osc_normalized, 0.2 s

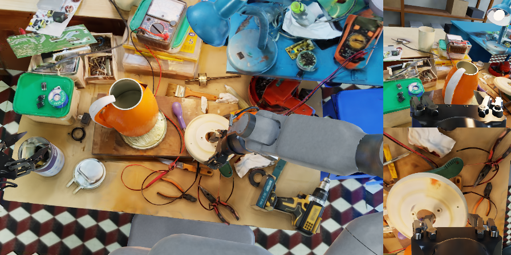R 373 -8 126, -1 41 -91, -99 12 7, 66. L 294 413 313, 76 -41 -50, -36 -91 20, 77. Camera 108 -4 1302, 27 4 -96, 16 -99 0

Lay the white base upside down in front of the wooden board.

[-0.072, 0.059, 0.103, 0.145, 0.121, -0.029, 0.42, -0.006, -0.157, -0.054, -0.180, 0.008, -0.025, -0.61]
